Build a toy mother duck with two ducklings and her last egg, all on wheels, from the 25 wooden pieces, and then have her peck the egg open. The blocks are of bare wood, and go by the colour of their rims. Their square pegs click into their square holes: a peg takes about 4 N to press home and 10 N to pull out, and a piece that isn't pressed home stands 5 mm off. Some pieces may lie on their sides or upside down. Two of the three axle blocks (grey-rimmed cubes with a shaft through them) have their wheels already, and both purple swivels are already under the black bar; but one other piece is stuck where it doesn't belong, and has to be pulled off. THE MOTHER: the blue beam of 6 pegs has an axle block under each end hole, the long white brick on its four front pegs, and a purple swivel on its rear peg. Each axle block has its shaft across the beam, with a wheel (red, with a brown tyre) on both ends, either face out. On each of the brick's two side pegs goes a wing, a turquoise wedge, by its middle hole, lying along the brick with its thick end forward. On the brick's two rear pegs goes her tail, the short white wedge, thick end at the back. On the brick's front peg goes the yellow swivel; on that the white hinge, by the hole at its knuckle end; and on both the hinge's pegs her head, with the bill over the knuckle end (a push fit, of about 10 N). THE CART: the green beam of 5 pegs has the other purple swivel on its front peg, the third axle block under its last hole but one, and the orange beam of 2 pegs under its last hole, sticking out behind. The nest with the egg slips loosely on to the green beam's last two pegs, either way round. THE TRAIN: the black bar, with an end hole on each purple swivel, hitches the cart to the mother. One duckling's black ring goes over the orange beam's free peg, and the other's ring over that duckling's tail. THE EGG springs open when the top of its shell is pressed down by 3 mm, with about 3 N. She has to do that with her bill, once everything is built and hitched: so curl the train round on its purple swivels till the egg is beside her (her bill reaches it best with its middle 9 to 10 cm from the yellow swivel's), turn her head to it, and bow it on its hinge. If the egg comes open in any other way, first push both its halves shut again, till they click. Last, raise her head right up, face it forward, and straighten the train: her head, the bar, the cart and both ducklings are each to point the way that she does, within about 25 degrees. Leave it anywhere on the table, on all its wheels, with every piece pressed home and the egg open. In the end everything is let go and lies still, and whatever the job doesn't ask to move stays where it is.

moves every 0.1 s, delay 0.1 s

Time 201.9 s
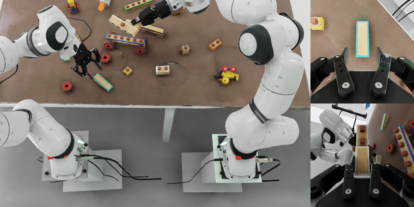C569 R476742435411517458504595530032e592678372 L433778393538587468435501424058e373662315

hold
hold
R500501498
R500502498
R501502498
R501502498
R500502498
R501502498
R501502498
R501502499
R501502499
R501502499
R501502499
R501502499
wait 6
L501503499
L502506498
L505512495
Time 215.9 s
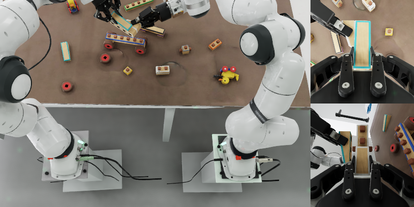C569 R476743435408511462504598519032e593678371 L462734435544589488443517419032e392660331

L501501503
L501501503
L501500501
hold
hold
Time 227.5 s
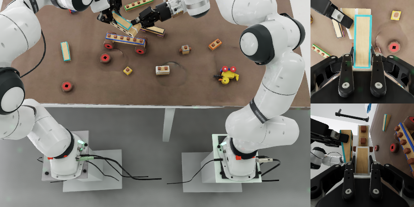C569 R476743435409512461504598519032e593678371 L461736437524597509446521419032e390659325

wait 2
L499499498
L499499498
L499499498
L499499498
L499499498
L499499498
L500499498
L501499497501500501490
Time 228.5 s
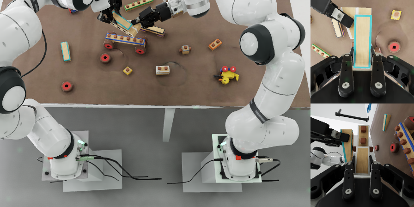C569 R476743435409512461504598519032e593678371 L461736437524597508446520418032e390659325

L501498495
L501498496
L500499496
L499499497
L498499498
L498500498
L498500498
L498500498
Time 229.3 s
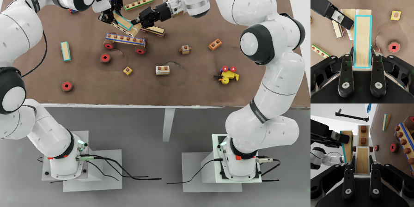C569 R476743435409512461504598519032e593678371 L462736437523597508446520419032e390659325

L499500498
L499501498
L499501498
L499502498
L499502498
L500502499
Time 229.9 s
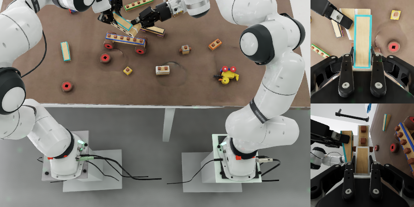C569 R476743435409512461504598519032e593678371 L461736437523597509445520419032e390659325

L501503500
L501504501
L501505502
L501504503
L501504503
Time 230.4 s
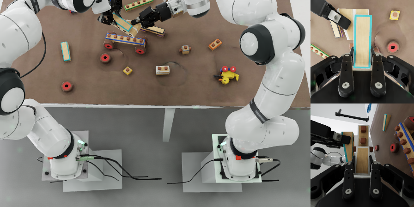C569 R476743435409512461504598519032e593678371 L461737436523597508445520419032e390659325

L501503503
L501503503
L501503503
L501503502
L501503502
L500503502
R498499499 L500503502
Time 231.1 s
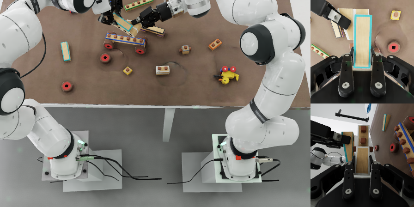C569 R476743435408512461505598519032e593678371 L462737436523597509446521419032e390659325

R498499499 L500502502
R498498499 L500502501
R498498499 L500502501
R498498499 L500499500
R498498499 L500496499
R498498499 L500493498
R498498500 L500491497
L500489495
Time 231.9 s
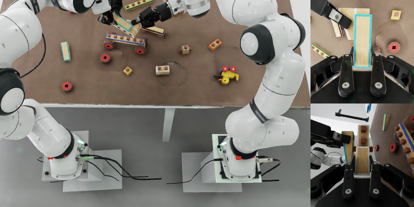C569 R476743434409512461504598519032e593678371 L461737436523597510446521419032e390659325

R501500502 L500490495
R502502504 L501490495
R502503504 L501490495
R502503504 L501490495
R502503504 L501491495
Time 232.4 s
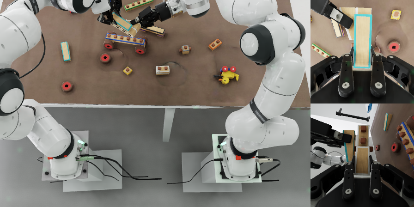C569 R475742434409511461504598519032e593678371 L461736436523597510446521419032e389659324

R502503504 L501493496
R501503503 L500496498
R501503502
R500502501 L499501502
L499502502
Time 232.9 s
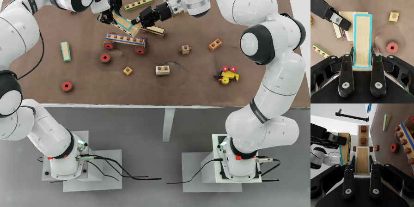C569 R476742435409512461504598519032e593678371 L462734435523597509446521419032e389659323

L499502502
L499502502
L500502502
L500502502
L500502502
L500502502
L500502502
L500502502
L501501502
L501501502
L501501502
hold
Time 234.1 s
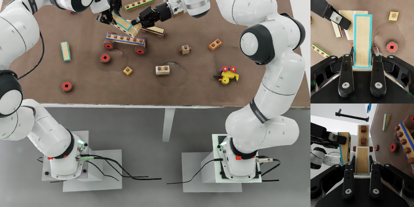C569 R476743435409512461504598519032e593678371 L461734435523597509446520419032e389659323

L501499501
L501499501
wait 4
L501501501
L501502502501500500490
L501502503
L501503504502501500490
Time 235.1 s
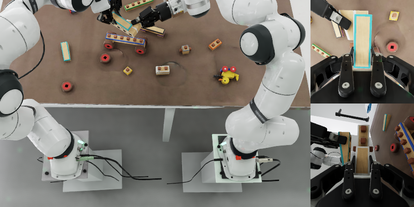C569 R476743435409512461504598519032e593678371 L461734435523597509446520418032e389659324

L501503505
L501503506503501499490
L501503505503501499490
L501503504
L500503503
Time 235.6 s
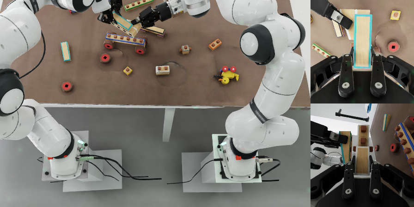C569 R476743435409512461504598519032e593678371 L462735436523597510446521419032e390659324

L500503502
L500503502
L499503501
L499503499
L499502499
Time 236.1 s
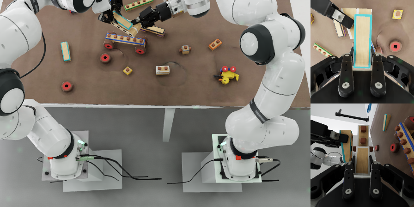C569 R476743435409512461504598519032e593678371 L462735437523597511446522419032e390659324

hold
L499499498
L499498498
L499498498
L499498498
L499498498
L499498498
L499498498
L499498498
L499498498
L499499498
hold
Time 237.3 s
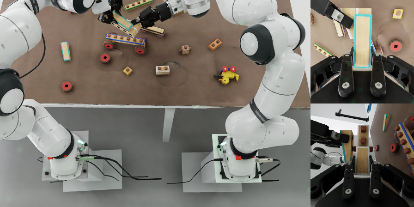C569 R476743435409512461504598519032e593678371 L462736437523597512445523420032e390659324

hold
hold
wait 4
L501499501499499502490
L501498501498498503490
L502498501498498503490
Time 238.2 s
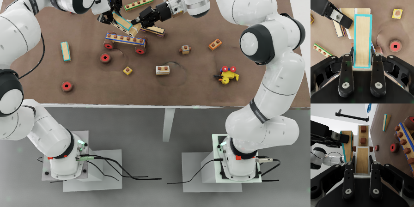C569 R476743435409512461504598519032e593678371 L461736437523597512445523420032e389659324

L503498501498498502490
L503498501498498502490
L504499501498498502490
L504499501498498502490
L504499502
